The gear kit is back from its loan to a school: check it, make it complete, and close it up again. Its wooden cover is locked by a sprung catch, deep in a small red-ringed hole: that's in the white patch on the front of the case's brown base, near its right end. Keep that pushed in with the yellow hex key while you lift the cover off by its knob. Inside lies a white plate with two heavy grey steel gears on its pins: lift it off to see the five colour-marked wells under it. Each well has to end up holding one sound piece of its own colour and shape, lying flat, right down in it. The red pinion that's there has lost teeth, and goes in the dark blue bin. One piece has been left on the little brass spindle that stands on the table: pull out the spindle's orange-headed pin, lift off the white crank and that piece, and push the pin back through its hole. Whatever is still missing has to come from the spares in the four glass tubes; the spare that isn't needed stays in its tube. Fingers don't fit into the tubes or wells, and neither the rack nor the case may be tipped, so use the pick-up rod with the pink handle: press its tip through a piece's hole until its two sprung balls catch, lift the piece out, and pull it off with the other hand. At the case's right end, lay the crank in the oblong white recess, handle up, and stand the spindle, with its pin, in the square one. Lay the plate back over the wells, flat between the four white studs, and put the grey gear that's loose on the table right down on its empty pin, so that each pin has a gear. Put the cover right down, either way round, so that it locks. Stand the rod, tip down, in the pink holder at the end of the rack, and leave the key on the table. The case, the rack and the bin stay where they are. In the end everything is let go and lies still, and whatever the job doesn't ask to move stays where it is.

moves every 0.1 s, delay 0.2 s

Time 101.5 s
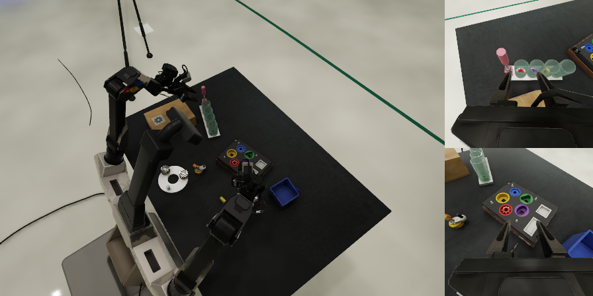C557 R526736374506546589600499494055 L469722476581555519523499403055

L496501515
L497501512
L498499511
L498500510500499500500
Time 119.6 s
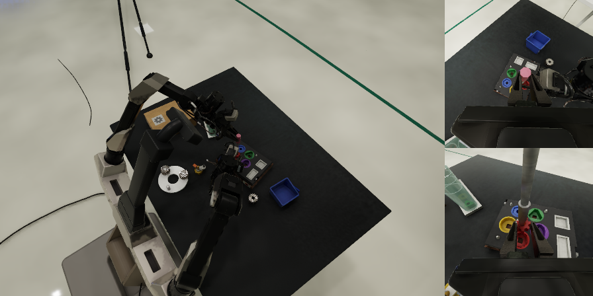C557 R518740397541540582589501454027 L518705396578556474469499405018

R501502499 L499496499
R501502499 L500497499
R501502499 L499498499
hold
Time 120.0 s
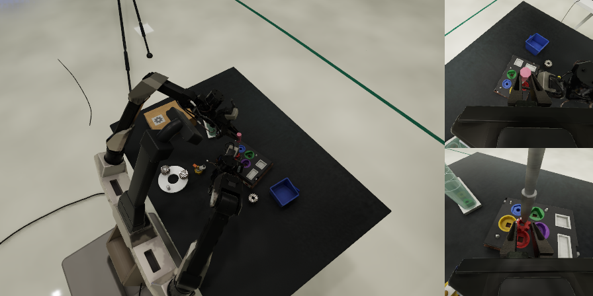C557 R518741397541541581589501454027 L518703395579556473469499405018

hold
hold
hold
hold
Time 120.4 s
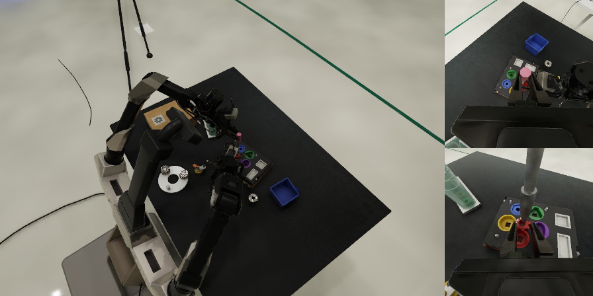C557 R518741397541541581589501454027 L518702395579555473469499405018

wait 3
R512498492498501502500 L495494512
R524497484495501503500 L489488525500498500490
R533491480495501503500 L486483535500496499490
R523487489 L490487525500497499490
R522489488499501501500 L490488524501497500490
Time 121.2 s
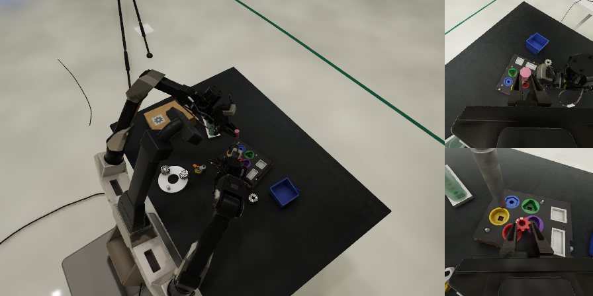C557 R523744392540549578589500455027 L516700400579555473469498405018

R524493484496500503500 L488487527500497500490
R531495479495501503500 L487485533500496500490
R533489480496501502500 L486482536501495498490
R533491480495501502500 L485485537501495499490
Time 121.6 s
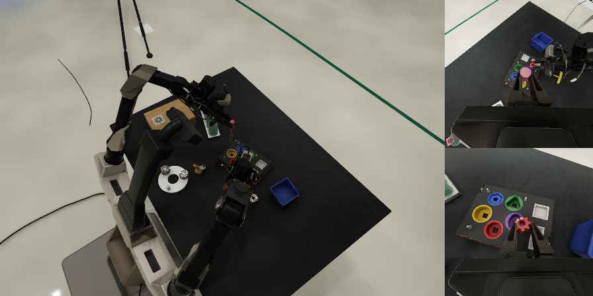C557 R532744386538555574589500454027 L511696409579556476472498404018

R532492481495501502500 L485488535502496499490
R532492480495501502500 L484493536502496500490
R532493480495500502500 L483495537501496500490
R531493481495501502500 L483497537501496501490
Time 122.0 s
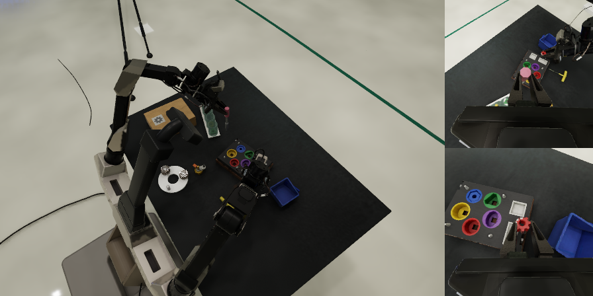C557 R544742378536563569589501454027 L506690421581555480477498403018

R531495480494501502500 L484499537501496501490
R531496480494500503500 L483500538501495500490
R531497481494501503500 L484500537502495500490
R531498481494501503500 L484501537502495500490
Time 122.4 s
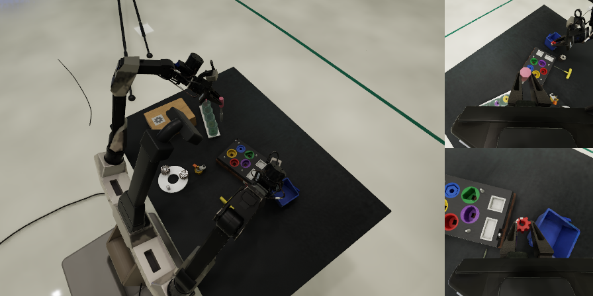C557 R556741369533570563589500453027 L500689434582555483481497402018

R530499480494500504500 L484503538502495500490
R531499480494501503500 L484504538502495500490
R519499490497501501500 L485507537502496500490
R506500499 L485510537501496501490
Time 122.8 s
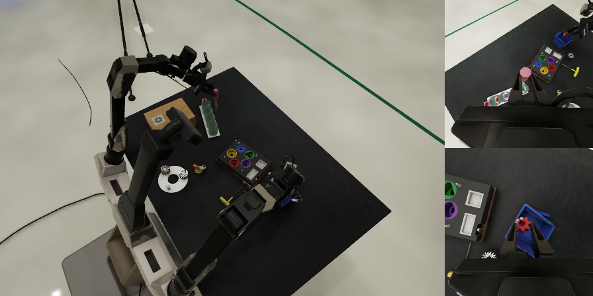C557 R568741361530577556588500453027 L494689447583555487486497401018

R499499502 L484514538501495502490
R498499502 L485516538501495501490
R499499502 L484519537500495501490
R499499502 L484518536501495501490
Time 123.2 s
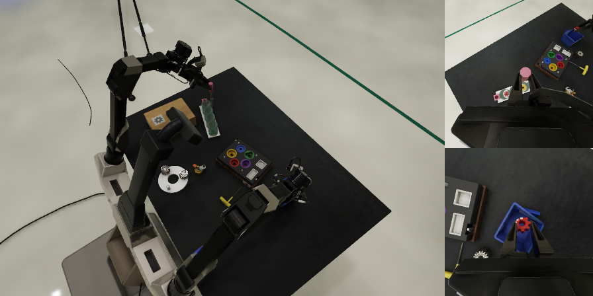C557 R571741358531578554587499451027 L488692460583554491490498400018

L484519536501495501490
L484519535501496501490
L484519534500496502490
L490526522500497501490
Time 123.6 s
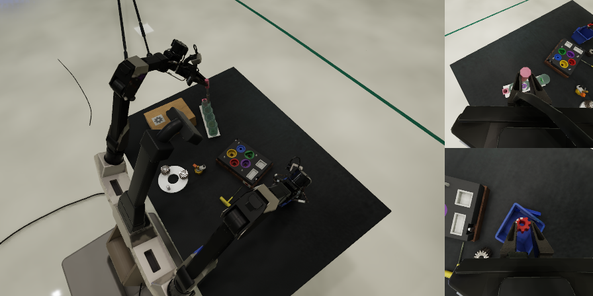C557 R571741359530578554588500452027 L483697472584554495495499400018

L496530510
L498529502498499501490
L499518500
L500514500
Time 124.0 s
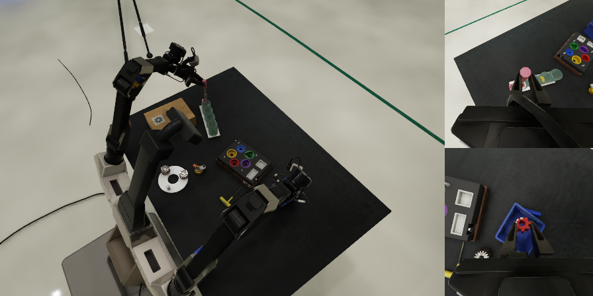C557 R571741359530578555588500452027 L479706479584555498499499400018

L500514501
L500514501
L500513501
L500512501
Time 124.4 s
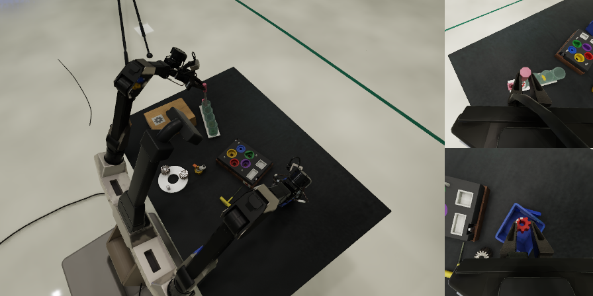C557 R571741359530578555588500452027 L479711479583555498499498400018

L500511500
L500510501
L500510501
L499508501
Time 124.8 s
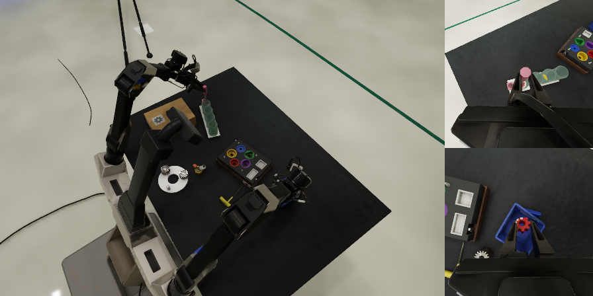C557 R571741359530578555588500452027 L479715479583555498499498400018

L499506500
L500503501
hold
hold
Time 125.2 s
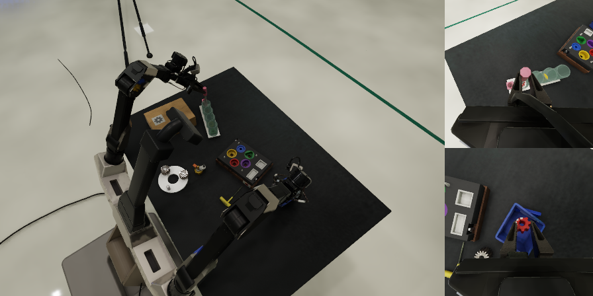C557 R571741359530578555588500452027 L479717479583555498499498400018

L500502501
hold
hold
hold
hold
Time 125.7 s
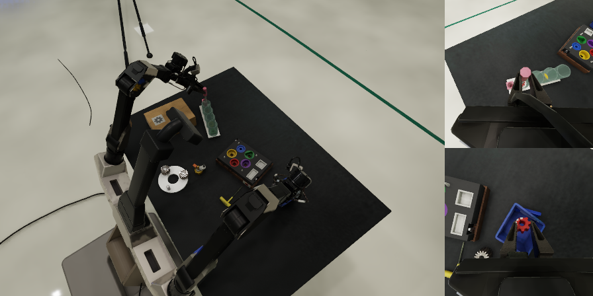C557 R571741359530578555588500452027 L479717479583555498499498400018

R498515498 L500503499
R496528497 L500507498
R495526495 L499506497
R495526495 L499506498
R498523497 L500504499
R497523496 L500504499
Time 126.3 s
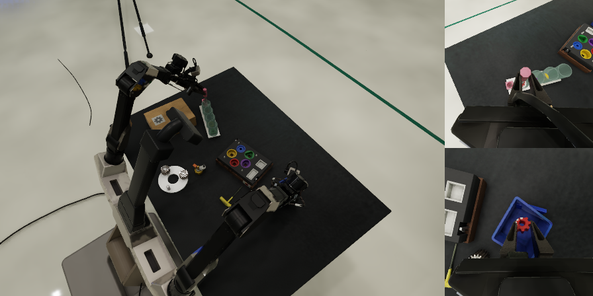C557 R570748358530578555588500452027 L479719479583555498499498400018

R497519496 L500504500
R498510497499500501514 L500506500
R500503499500500500512 L500508500
R500501499500500500507 L500510499
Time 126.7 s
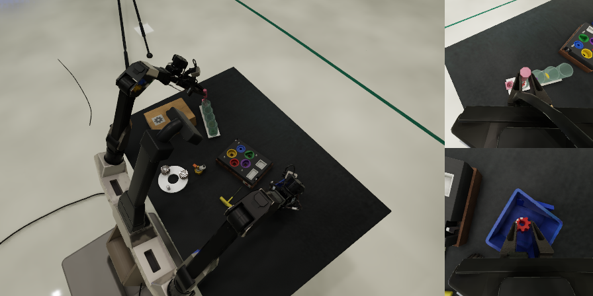C557 R569755358530578555588500452029 L479720479583555498499498400018

L500510499
R500501498 L499509499
R500501499 L499510499
R499501499 L499509500
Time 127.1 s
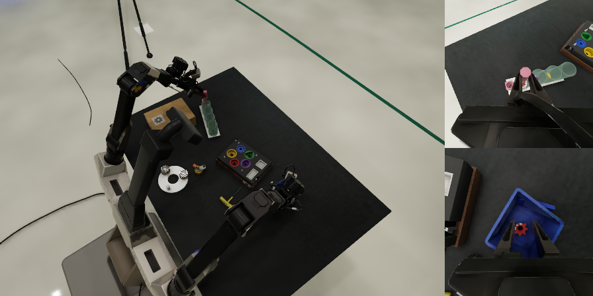C557 R569755358530578555588500453038 L480723479584555498499499400018

L499510499
L499508499
L500505499
L500503499
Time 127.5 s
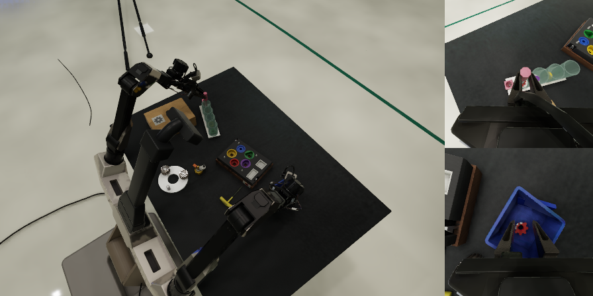C557 R569755358529578555588500453038 L479726479584555498499499400018

L499503499
L499503499
L499503499
L499503500
L499502500
L499502500
L499502500
L500502500
L500502500
L500502500
hold
L499502500
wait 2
R500485501 L500495500501500500490
R500470502 L501488501
R502470504 L501487501
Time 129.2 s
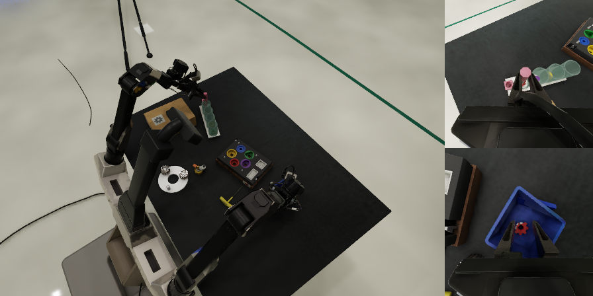C557 R568755357529579555588500453038 L480726479584555498499499400018

R503467503502500498500 L503476501
R500466500 L504465501503501498490
R490471510503496499516 L504459501504501497490
R481475520507493497516 L503458501504501497490
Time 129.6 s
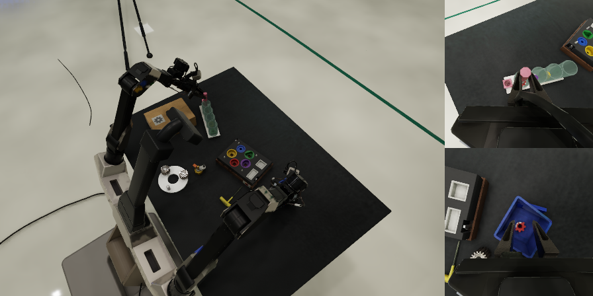C557 R569745357529579554588500453038 L479725478582558497500495400018

R478485520506492498508 L503464501505501497490
R476489518505493499500 L503464501505501497490
R473488521506492499500 L502462501504501497490
R477490518505493499500 L502465501504501496490
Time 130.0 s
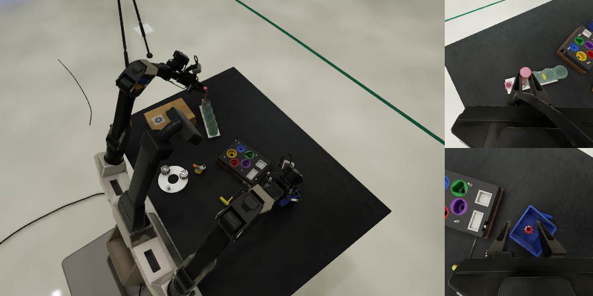C557 R562738363526575561592501460054 L480715478582558497500495400018

R477492518505493499500 L502465501505501497490
R473493521506492499500 L501464500504501498490
R476495519505493499500 L502465501505501497490
R478497517504494499500 L507470488505501497490
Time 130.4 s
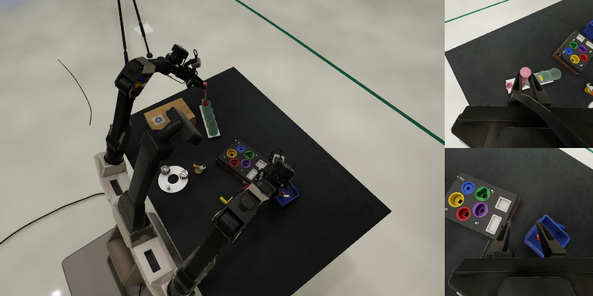C557 R553734371520569569595503469054 L480707478582558496499494400018

R477500519504494499500 L512474474503502497490
R474501520505493500500 L516471464502504496490
R474501520505493500500 L516475462503504496490
R474502520504493499500 L517480462504504496490
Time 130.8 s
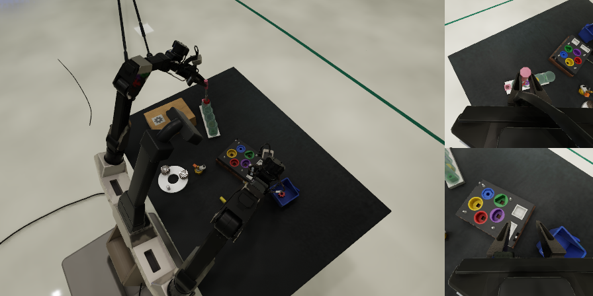C557 R544733379515564575598503478054 L482701474581558497499495400018

R474502520504493499500 L516483462503504496490
R475502520504493500500 L515487463502504496490
R474502520504493500500 L515490462502504496490
R475503520504493500500 L515492463502504496490
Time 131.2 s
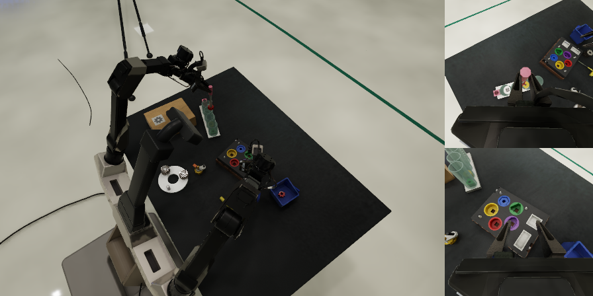C557 R534732387508558581599503488054 L488699461581558495496496400018

R475502520505493499500 L515493464501504496490
R475502520505494499500 L515495465501503496490
R475501520504493500500 L516496465501503496490
R474502520504493499500 L516496464501504496490
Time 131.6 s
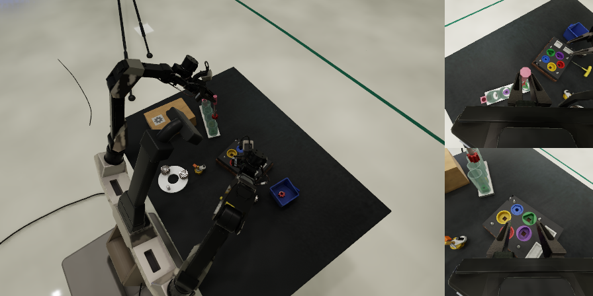C557 R524732395502552585600502497054 L494702447580559493493497400018

R474501521505493499500 L516496465501503495490
R474501521505493500500 L515497466500503496490
R475503521504493500500 L515498465499503496490
R475502520504493499500 L515496468500502496490
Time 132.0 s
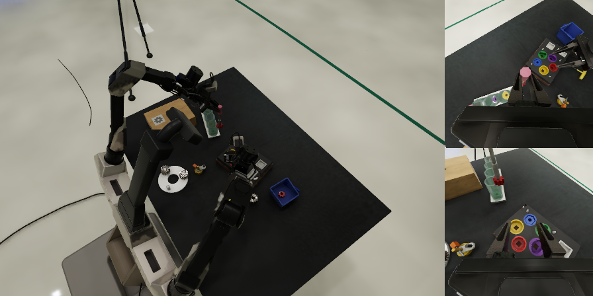C557 R515732403494547588600501506054 L499705434581558491490499401018

R477501518504494500500 L514496471500502496490
R484501513503496500500 L511494480499502496490
R491504514 L506491491499501496490
R495505515 L503488500500499496490
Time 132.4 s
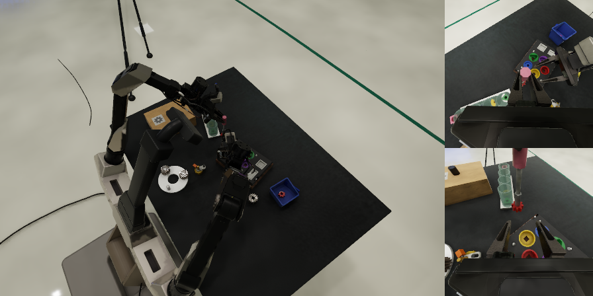C557 R506732409487542590599500514054 L504708422580558488487498401018

R496506515499500501500 L502487503500499496490
R498504509 L502486503500499496490
R498503508 L502487504500499496490
R498502508 L501487503500499496490
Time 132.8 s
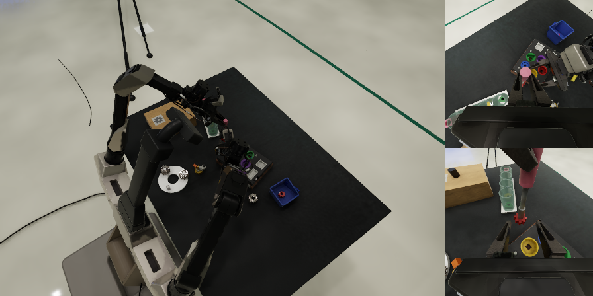C557 R504733415486541590599499515054 L505709420580559487486498401018

R498503508 L501489503501499497490
R498503508 L501492502
R498503508 L501496501
R497503508 L500498500
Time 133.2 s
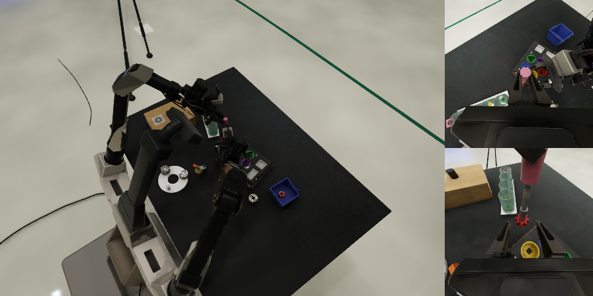C557 R504733417486541590599500515054 L505707420581557488486498401018

R498503505
R498502502
hold
hold
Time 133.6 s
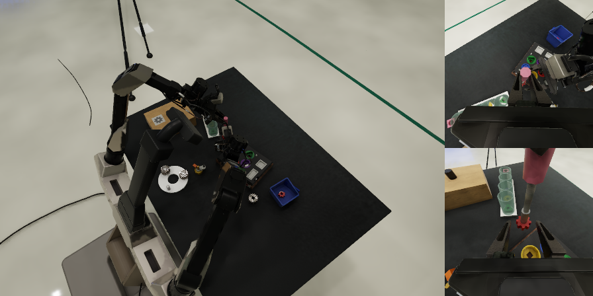C557 R503734420486541590599500515054 L505706420582556488486498401018

hold
R500502503500503500494
R500505505500506500494
R499506505500507500500
R498507505500506500500
R498505503500503500478
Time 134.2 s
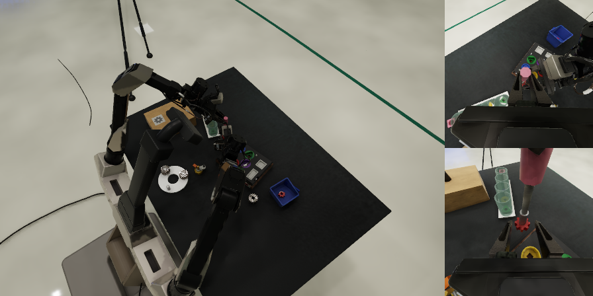C557 R504735421492541591600500509049 L505706420582556488487499401018

R498503501500501501478
R499501500500500501488
hold
hold
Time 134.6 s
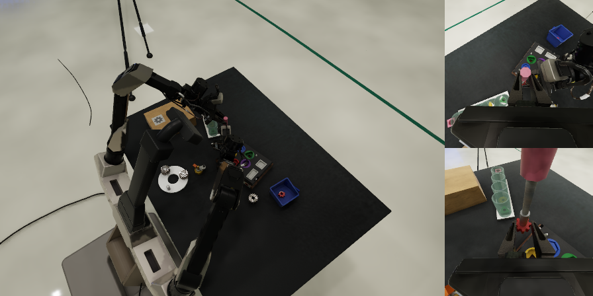C557 R504736422496541591600500505031 L505707420582557488487498401018

hold
R500501500500500500506
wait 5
R501502499 L500496501
R502504499 L499492501500500499490
R501505499 L500489501
R501506499 L500487501
R501508498 L500487500
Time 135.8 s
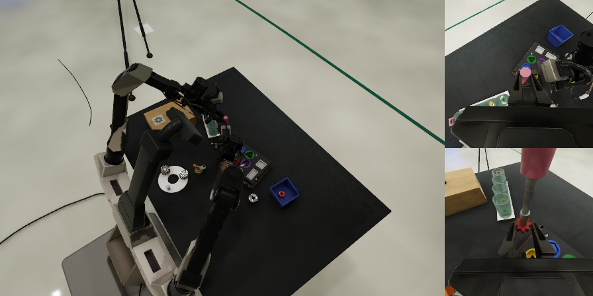C557 R503735422495539592600500505031 L505706421581557488487499401018

R500506499 L500489500
R500504499499500499500 L500491500
R501502500 L500493500
L500495500
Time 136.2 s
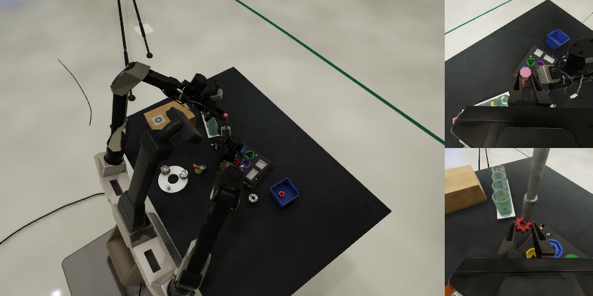C557 R503738422495540591600501506031 L505701421582555488486499401018

L499497500
L499499500
L500500500
hold
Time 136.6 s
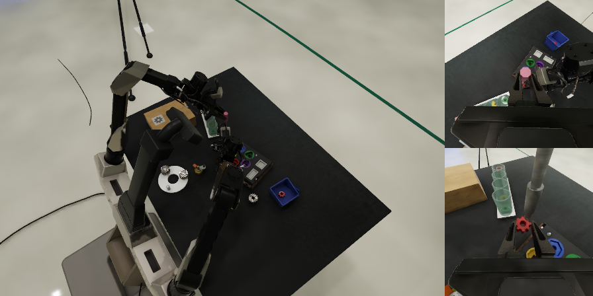C557 R503738422494541591600500506031 L505699421582555488486499401018

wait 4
R506501486 L493498514
R511502473 L487495527
R514502468 L484492536
R514498468 L483491537
